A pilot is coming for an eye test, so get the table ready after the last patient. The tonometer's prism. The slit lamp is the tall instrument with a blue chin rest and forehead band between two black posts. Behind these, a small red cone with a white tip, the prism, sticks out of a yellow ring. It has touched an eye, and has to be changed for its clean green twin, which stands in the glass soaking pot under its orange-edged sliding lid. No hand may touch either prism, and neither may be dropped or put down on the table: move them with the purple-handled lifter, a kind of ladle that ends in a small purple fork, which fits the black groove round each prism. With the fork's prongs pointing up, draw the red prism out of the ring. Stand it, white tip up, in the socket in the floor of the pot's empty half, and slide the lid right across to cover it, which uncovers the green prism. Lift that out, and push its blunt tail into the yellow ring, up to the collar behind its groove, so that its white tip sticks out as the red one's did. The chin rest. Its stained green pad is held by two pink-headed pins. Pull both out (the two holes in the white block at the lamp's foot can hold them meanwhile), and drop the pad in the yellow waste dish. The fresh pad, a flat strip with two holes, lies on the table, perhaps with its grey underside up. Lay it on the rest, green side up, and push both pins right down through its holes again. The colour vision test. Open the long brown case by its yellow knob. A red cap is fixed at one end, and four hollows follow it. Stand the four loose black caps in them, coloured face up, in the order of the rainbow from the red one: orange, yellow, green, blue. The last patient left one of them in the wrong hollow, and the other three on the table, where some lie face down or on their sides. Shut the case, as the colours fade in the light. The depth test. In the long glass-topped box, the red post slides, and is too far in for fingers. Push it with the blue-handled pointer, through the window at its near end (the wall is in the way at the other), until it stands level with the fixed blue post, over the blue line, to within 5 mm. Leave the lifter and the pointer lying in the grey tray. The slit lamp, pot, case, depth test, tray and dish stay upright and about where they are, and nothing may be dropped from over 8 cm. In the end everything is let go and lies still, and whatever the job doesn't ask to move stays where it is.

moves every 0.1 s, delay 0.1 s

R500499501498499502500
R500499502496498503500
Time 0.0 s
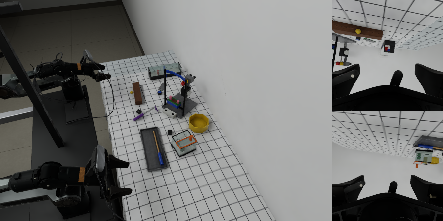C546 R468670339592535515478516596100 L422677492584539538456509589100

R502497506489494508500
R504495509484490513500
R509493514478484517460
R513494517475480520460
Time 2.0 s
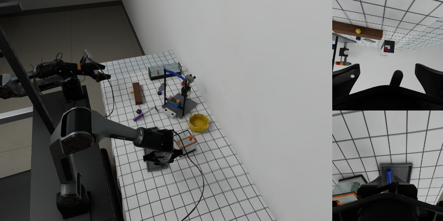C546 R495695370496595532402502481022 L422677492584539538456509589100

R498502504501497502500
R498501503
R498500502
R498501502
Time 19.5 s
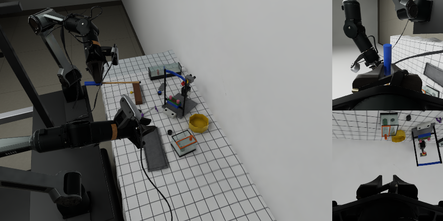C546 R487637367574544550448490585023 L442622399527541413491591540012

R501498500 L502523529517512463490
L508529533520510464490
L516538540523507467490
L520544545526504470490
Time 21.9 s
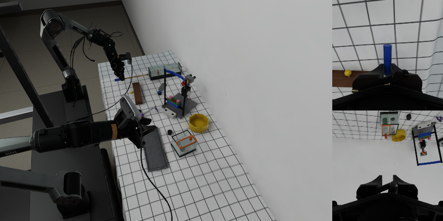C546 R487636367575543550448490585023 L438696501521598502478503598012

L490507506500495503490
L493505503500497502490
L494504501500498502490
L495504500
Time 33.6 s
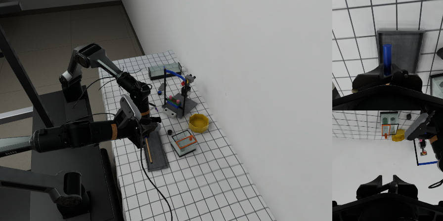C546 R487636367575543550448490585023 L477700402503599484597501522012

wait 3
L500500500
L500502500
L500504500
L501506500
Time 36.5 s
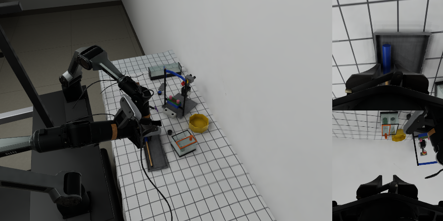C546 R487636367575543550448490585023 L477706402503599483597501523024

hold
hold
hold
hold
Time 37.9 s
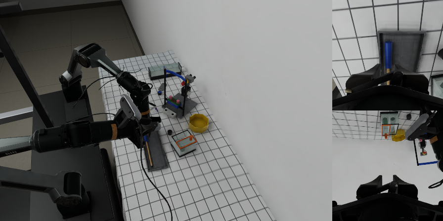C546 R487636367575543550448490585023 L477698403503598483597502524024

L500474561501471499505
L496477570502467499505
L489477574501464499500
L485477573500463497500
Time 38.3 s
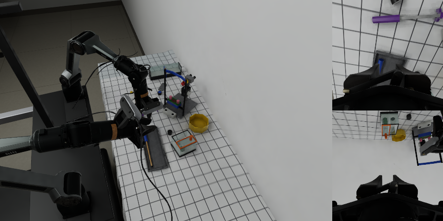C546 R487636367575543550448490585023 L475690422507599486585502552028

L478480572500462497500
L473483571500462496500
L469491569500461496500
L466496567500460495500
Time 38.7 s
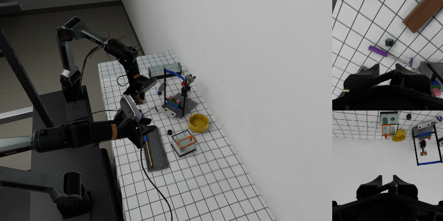C546 R487636367575543550448490585023 L467683445513599490557501582028

L467505563499459495500
L469511559499459495500
L476517551499463494500
L481520545499467494500
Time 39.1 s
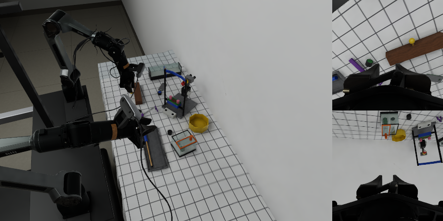C546 R487636367575543550448490585023 L455684465519598497515500599028

L488518534500474494500
L493516527500479495500
L497511518500486496500
L499507512500491496500
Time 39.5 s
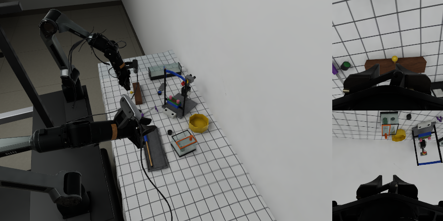C546 R487636367575543550448490585023 L450690475522597502487501599028

L500503507501496497500
L500502504501498498500
L500501503
L500501503
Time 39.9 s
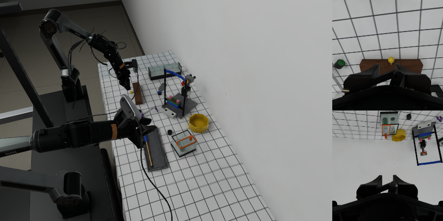C546 R487636367575543550448490585023 L450691477524597503482502598028

L500501503
L500501503
L500500502
hold
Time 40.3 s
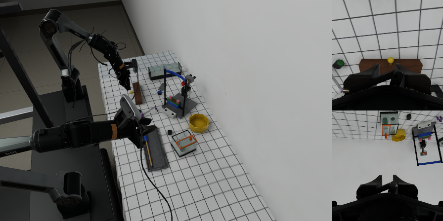C546 R487636367575543550448490585023 L450692477524597503481501598028

hold
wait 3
L500503500
L501507500
L502515501
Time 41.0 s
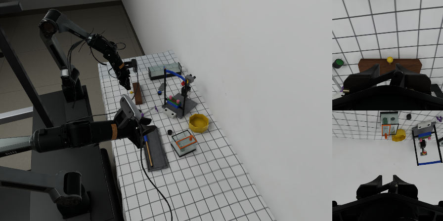C546 R487636367575543550448490585023 L450692478525597504481501598028

L503522501
L503526501
L503525500
L503521500
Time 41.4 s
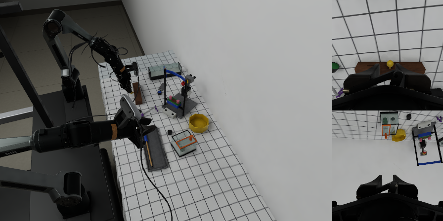C546 R487636367575543550448490585023 L451697478526597504481501598028

L502518500
L501514500
L500511500
L500507500
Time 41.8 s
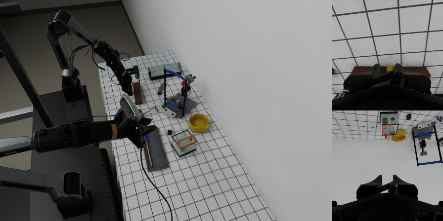C546 R487636367575543550448490585023 L452702478526596504481501598028

L499505500
L499504500
L499504500
L498504500
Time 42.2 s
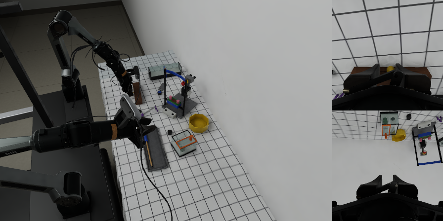C546 R487636367575543550448490585023 L452703478526596504481501598028

L499503500
hold
hold
hold
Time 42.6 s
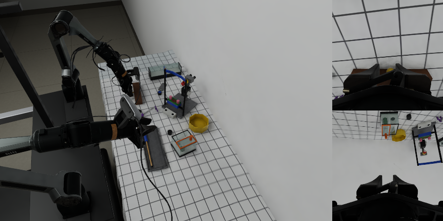C546 R487636367575543550448490585023 L452704478525597504481501598028

hold
L500499500500500500471
L500499500500500500471
L500500500500500500485
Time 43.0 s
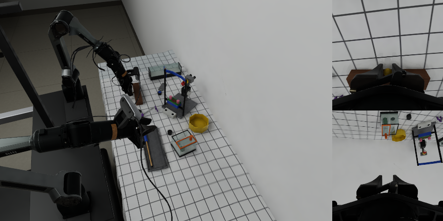C546 R487636367575543550448490585023 L452704478525597504481501598015

L500500500500500500487
L500499500500500500487
L500499500500500500487
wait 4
L501497500
L502495500
L504489501
L507483501
L511480502
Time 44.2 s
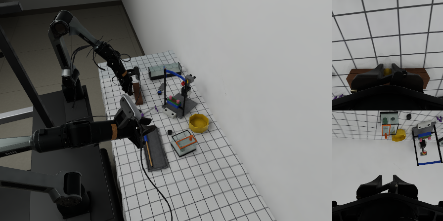C546 R487636367575543550448490585023 L452703478524597504481501598014

L514479502
L518480503
L520481503
L522484504
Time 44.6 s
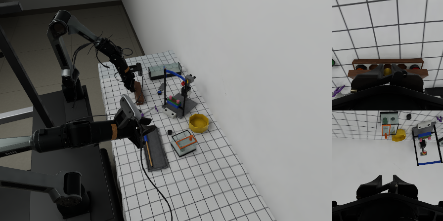C546 R487636367575543550448490585023 L456697479524597504480501598014

L521488504
L521493503
L522496503
L522499504
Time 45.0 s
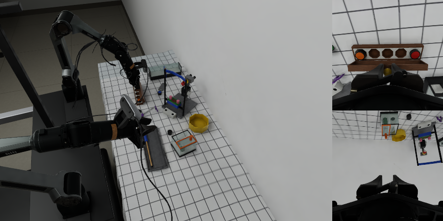C546 R487636367575543550448490585023 L463694481525597504480501598014

L522501503
L520503503
L518504502
L515505502
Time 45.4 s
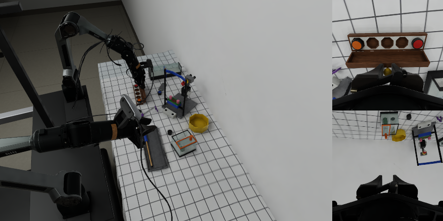C546 R487636367575543550448490585023 L469695482524597504480500598014

L514505501
L511504501
L509503500
L507501499
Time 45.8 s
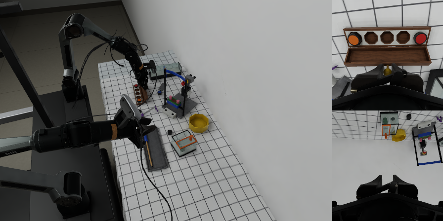C546 R487636367575543550448490585023 L472697483523597504480500598014

L506500499
L505499499
L505499500
L505499499
L505499499
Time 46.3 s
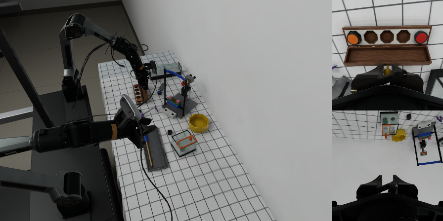C546 R487636367575543550448490585023 L472697483523597504480500598014

L504499499
L504499500
L503498500
L502498500
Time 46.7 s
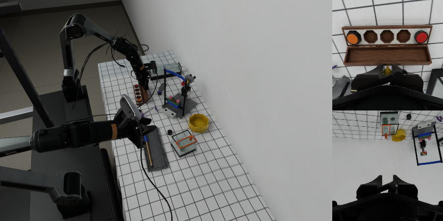C546 R487636367575543550448490585023 L473697483524597504481501598014

L502498500
L502499500
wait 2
L500499500500500499515
L500499500500500499515
L500500500500500499512
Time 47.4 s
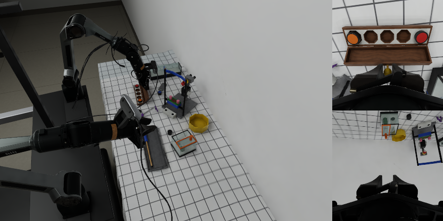C546 R487636367575543550448490585023 L474697483525597504481501598021

L497500500
L496500500
L496501500
L496502500
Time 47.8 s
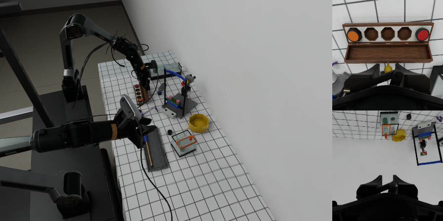C546 R487636367575543550448490585023 L475696483526596504481501598027

L496502500
L497502500
L498501500
hold
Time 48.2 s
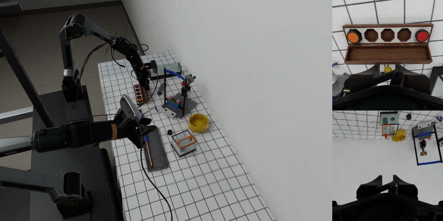C546 R487636367575543550448490585023 L474697483526597504481501598027

hold
L499497500
L498493500
L497484499
L497477499
L498473499
L499471499
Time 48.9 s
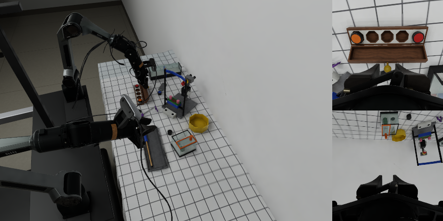C546 R487636367575543550448490585023 L472692482525597504481501598027

L500476499
L500482499
L501490500
L502494500
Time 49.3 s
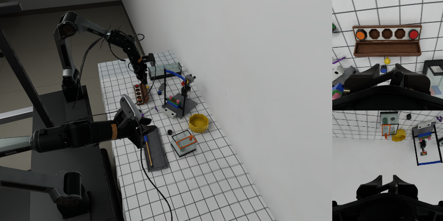C546 R487636367575543550448490585023 L472686482525597504480501598027

L503496500
L503496500
L503496500
L503496499
L503496499
L502498500
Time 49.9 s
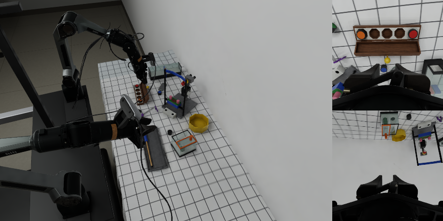C546 R487636367575543550448490585023 L472685482525597504480501598027

hold
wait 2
L499501495500501500500
L497501491501502499500
L492503479502504496505
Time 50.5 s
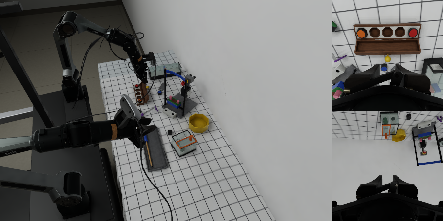C546 R487636367575543550448490585023 L472685482526597504481501598027

L486506469502507493505
L483513464502508492500
L482517463501509491500
L486520470500507493500
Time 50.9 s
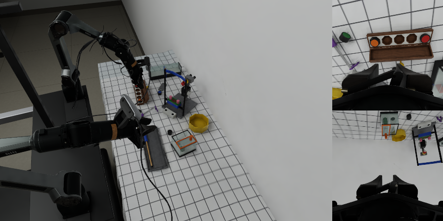C546 R487636367575543550448490585023 L467686472532595503489500599031

L489521477500506495500
L494517486500504497500
L496512492500502498500
L498508496
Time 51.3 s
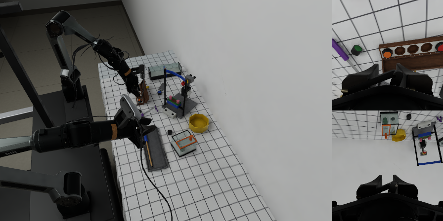C546 R487636367575543550448490585023 L464691465536593501495501600031

L498507498
L498506499
L498506499
L498506499
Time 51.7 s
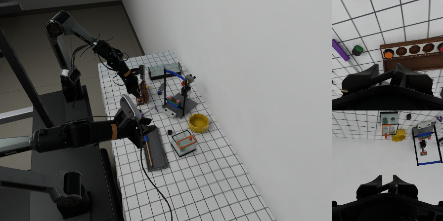C546 R487636367575543550448490585023 L464692465537593501495501600031

L498505499
L498505499
L499504500
L499502500
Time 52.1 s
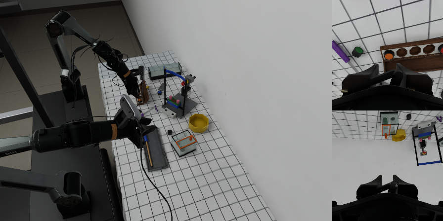C546 R487636367575543550448490585023 L464693464537593501495501600031

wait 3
L501504500
L502509500
L503517501
L505522501
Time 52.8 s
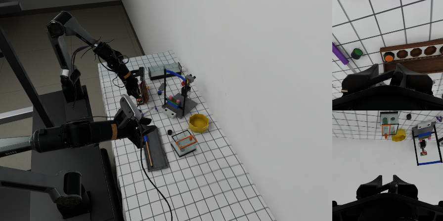C546 R487636367575543550448490585023 L464695464537593501496501600031

L505522501
L505519501
L504513502
L503509502
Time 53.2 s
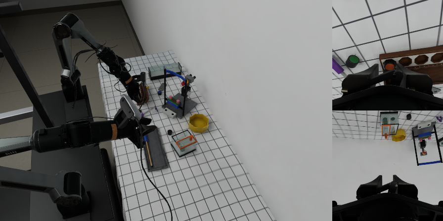C546 R487636367575543550448490585023 L465702464537593501496501600031

L502504502
L501502502
L500500502
L500500502
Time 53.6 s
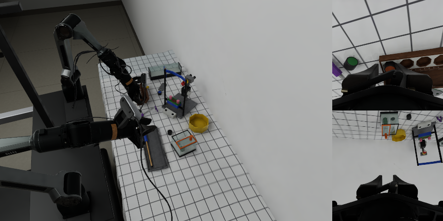C546 R487636367575543550448490585023 L465703464537593501496501600031

L500500503
L500500502
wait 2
L500500501500500500468
L500500501500500500468
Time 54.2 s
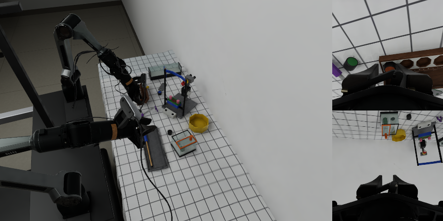C546 R487636367575543550448490585023 L465704464537593501496501600026

L500500500500500500480
L500500500500500500480
L500500500500500500480
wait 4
L500498500
L500497500
L500492500
L500488500
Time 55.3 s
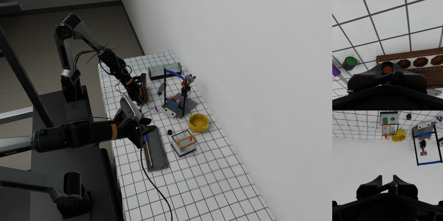C546 R487636367575543550448490585023 L465703465537593501496501600021

L500484500
L502481500
L502480504500499501490
L502480507500498501490
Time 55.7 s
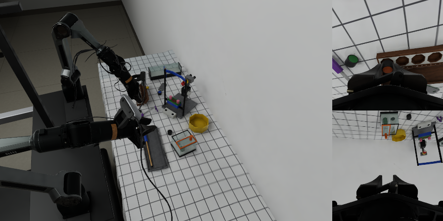C546 R487636367575543550448490585023 L465700465536593501496500600021

L501481520501495505490
L499482531501492508490
L495484541500490513490
L490486546498489517490
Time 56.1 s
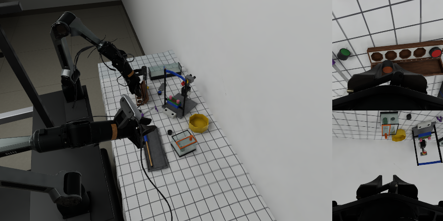C546 R487636367575543550448490585023 L464696472530595504490499599021

L488496539496491517490
L487507531494493516490
L490514518495496512490
L494517509496498508490
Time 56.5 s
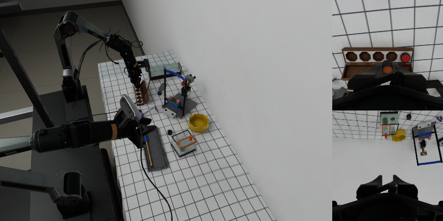C546 R487636367575543550448490585023 L461696485513599504479499598021

L498512503498500504490
L501508500
L502503499
L503501499
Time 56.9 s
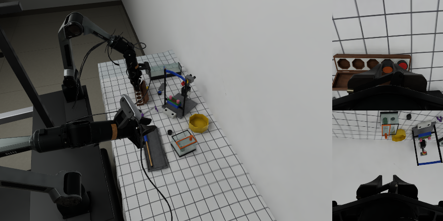C546 R487636367575543550448490585023 L459700487507600502478500598021

L502500499
hold
hold
hold
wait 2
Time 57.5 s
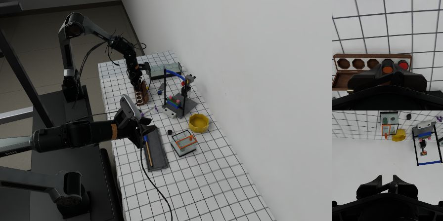C546 R487636367575543550448490585023 L460700486507600501479500598021

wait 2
L501500500
L501500499
L502501498500501499490
L502503498
L502504498
L502505498500502500490
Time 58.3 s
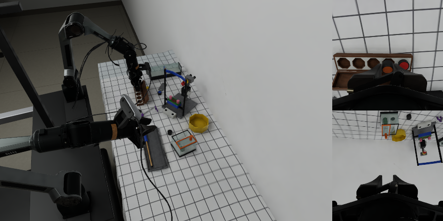C546 R487636367575543550448490585023 L460701486508600501479501598021

L501505498
L502505499
L502504499
L502504499
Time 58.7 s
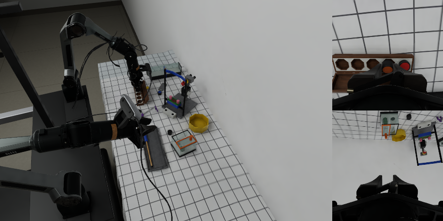C546 R487636367575543550448490585023 L461702486508600501480501598021

L501504498
L501504498
L501504498
L500503498
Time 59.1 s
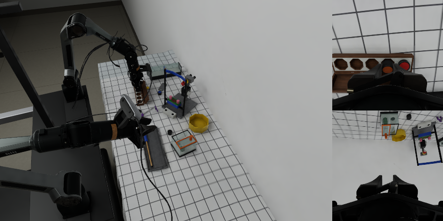C546 R487636367575543550448490585023 L461703486508600501480501598021

L500502498
L500501498
L500501498
L500501498
L500501498
L499501498
